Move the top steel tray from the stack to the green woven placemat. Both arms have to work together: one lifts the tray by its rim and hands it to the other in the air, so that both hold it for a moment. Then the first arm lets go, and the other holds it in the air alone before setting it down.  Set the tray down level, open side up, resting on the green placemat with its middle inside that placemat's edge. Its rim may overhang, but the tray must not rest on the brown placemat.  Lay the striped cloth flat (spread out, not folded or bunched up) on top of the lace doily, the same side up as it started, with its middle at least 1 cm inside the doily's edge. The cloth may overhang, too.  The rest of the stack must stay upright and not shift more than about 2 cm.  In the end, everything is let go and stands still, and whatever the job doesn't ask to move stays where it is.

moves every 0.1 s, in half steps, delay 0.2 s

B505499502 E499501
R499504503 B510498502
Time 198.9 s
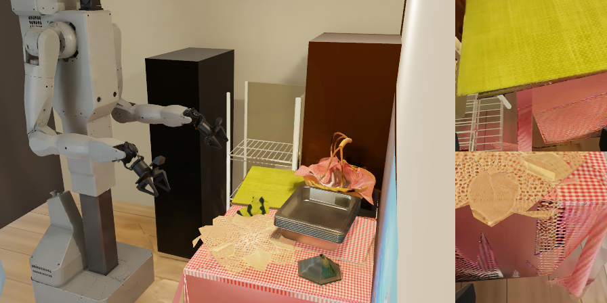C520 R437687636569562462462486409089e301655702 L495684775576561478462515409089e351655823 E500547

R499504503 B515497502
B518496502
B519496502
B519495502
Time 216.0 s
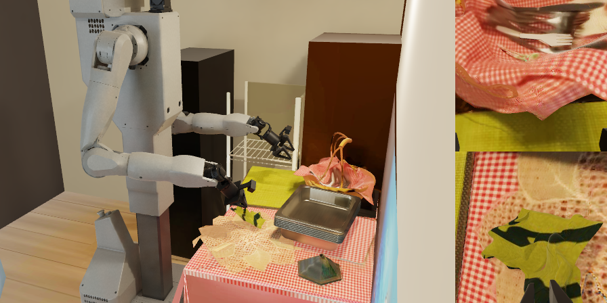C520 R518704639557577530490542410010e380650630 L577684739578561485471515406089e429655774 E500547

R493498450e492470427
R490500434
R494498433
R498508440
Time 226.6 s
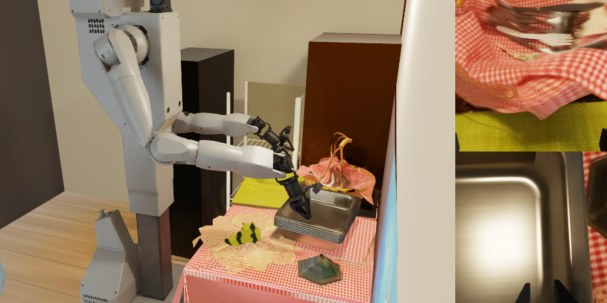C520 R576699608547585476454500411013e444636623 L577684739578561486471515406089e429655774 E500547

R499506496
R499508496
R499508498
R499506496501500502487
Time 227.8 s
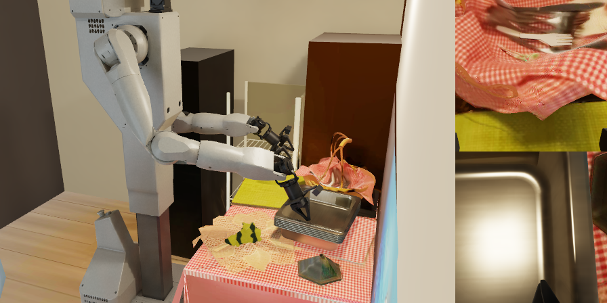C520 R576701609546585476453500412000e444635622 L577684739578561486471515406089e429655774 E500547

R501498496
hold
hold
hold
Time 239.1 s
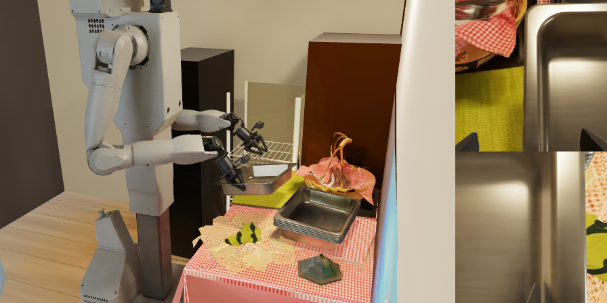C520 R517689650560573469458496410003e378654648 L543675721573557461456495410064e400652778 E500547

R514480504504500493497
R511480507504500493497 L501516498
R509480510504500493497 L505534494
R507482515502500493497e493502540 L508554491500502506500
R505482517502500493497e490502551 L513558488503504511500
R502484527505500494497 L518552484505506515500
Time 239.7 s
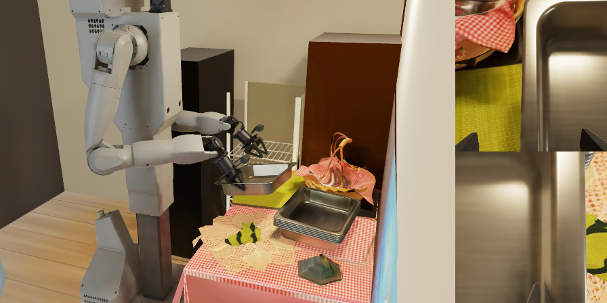C520 R517689650561573469458496409003e377654650 L542682721572558461456495410064e402652778 E500547

R502484529507498494497 L523542479506506519500
R506480519505500494497e494500535 L523532485505506517500
R507480515505500494497e494500543 L521522485504504513500
R508480514504500493497 L512510492502502506460
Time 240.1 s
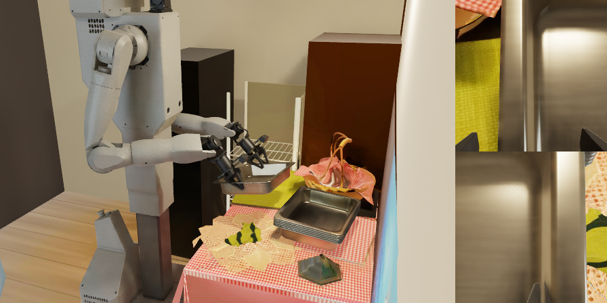C520 R515689653560573469458496409003e376654655 L544691718563567462454493411064e407653776 E500547

R510482514506500492497 L507502496501502502460
R512482507504500493497 L501498498498502501460
R511480503502500493497 L501496498498500501470
R511480503502500493497 L502498499500500500487
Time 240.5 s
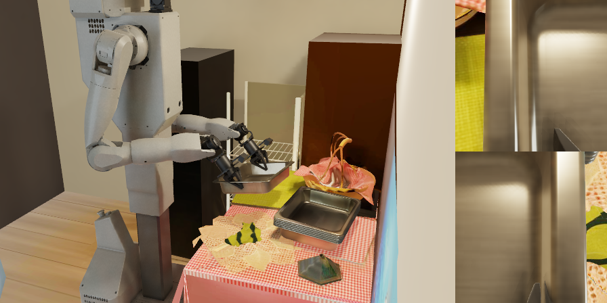C520 R515689654560573469458496409003e374654660 L546694717560570462453492412022e412654776 E500547

R512482505504500493497 L501496498
R512482505504500493497
R512480505504500493497 L501498498
R512482505503500495497 L501498498
R512482505503500495497 L501496496
R514480504504500493497 L499498498
R514480504504500493497 L499498496
R514480504502500493497 L499498496
R514480504504500493497 L501496498
R514480504504500493497 L501496498
R514480504502500493497
R514480504504500493540
R514480504504500493540
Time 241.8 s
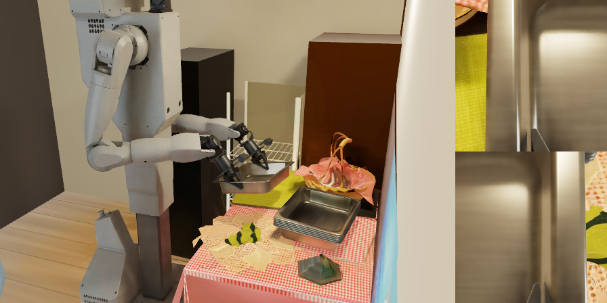C520 R515689654560573468458496410003e374654660 L546694717560571462453492412003e412654776 E500547

R509486502501500498540
R502498499500500500527 L507480488493500496498
R500500500500500500514 L509478487493500496498
R500500500500500500505 L506486492
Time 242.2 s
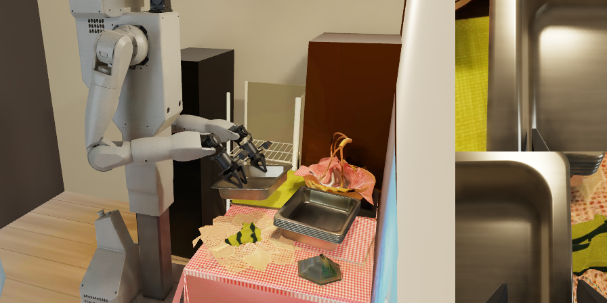C520 R517686654563571470457499410055e375654660 L545697718558572464453493412003e412654776 E500547

L504492493e506500505
L502492493
L505492496
R491488505 L506492498
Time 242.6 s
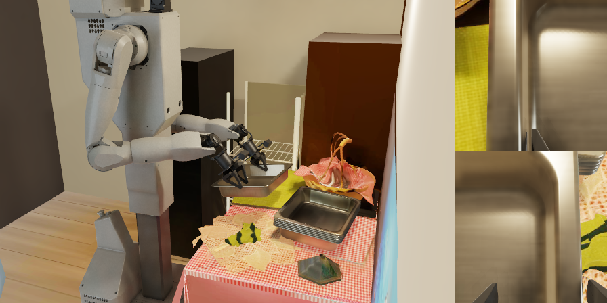C520 R517686654563571470457499410059e375654660 L545696717559572462454492412003e412654776 E500547

R486474508 L506492498
R476452516 L506492498
R465444521e469490557 L505492496
R474464516e476492551 L505494496
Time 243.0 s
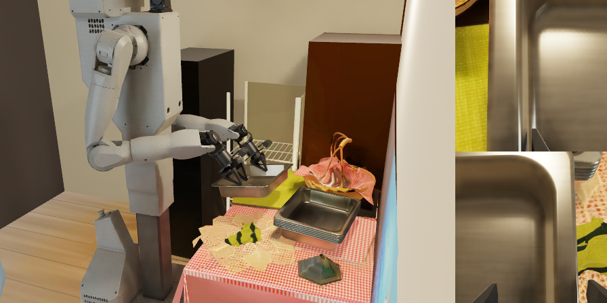C520 R515681655563571469457499410059e373653662 L545696717559572462453492412003e412654777 E500547

R463474503501500496500 L503494497
R452472481498500492500
R457478469494500495500e450486494
R455490468494500493500e443484492 L493502517502496499498e492496515
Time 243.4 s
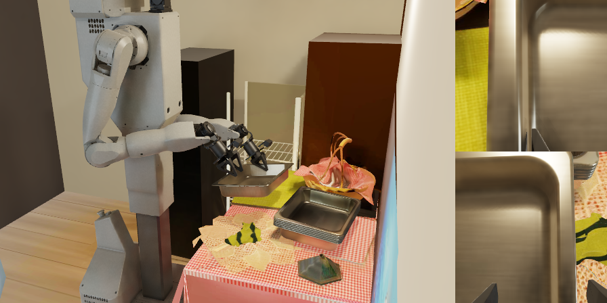C520 R511673658565570470458501409059e369652668 L546695717559571462453492412003e412654777 E500547

R452490466497500489500 L485506534502492501498e480494518
R461492476498500492500 L486508529
R467502474495500497500 L477518542505492503498
R477496480496500495500 L472518561505488503498
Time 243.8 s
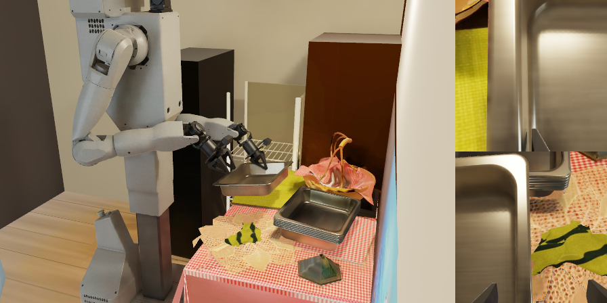C520 R503670651570564468457502410059e358649664 L545695719560571464456492411003e410653778 E500547

R481496485e473488500 L473514556504488501498
R484500490e481492508 L474520558505488503498
R493502498 L477524563504488505498
L482516551501490504498
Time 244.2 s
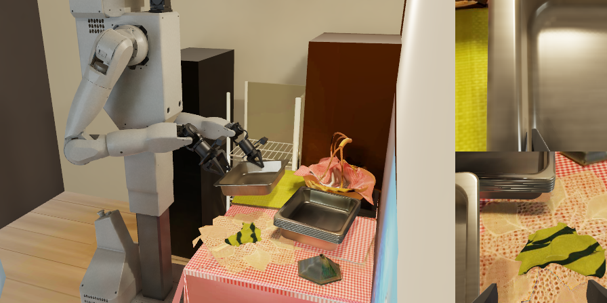C520 R498669646571562466457500410059e352647661 L541698732562573472463496407003e404652781 E500547

L497520559504492505498
L506526563504492507498e509496531
L508524554504494505498e512496532
L519526561506496507498
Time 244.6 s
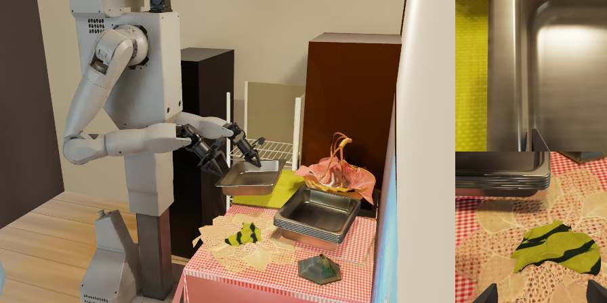C520 R498669646571562466457500410059e351647661 L539701742561576476469494405003e402651783 E500547

L528528567506496507498
L529526554502498508498
L530522551502498508498
L531524553502498508498
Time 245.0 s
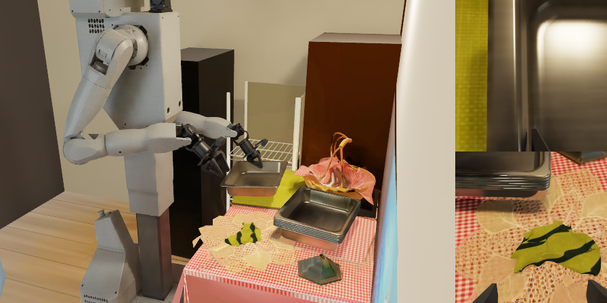C520 R498669646571562466457500410059e351647661 L543707753558579480472496404003e406651788 E500547

L528522550502498506498e537496533
L526522544504498505498e535494533
L524520537504498505498
L519516530
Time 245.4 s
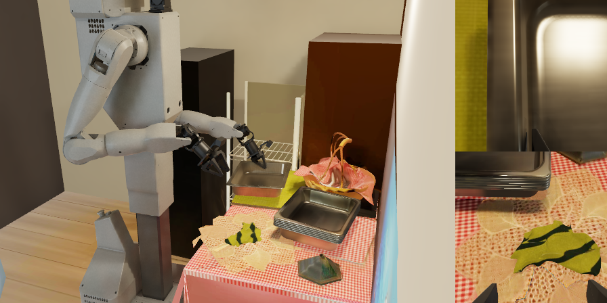C520 R498669646571562466457500410059e351647661 L548711762554582481474495404003e413651792 E500547

L515516516501498504498
Re499498511 L513518509
Re499498511 L512518507501500504498e525496520
L508510506e520494525
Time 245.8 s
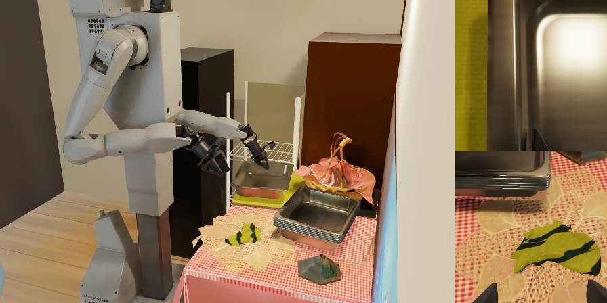C520 R498669646571561466457500410059e352647661 L551714765553583483475496403003e417650795 E500547

R498502499 L510506514
R497502497 L513510515502500501498
R498502499 L512514511
L512514507501500504498
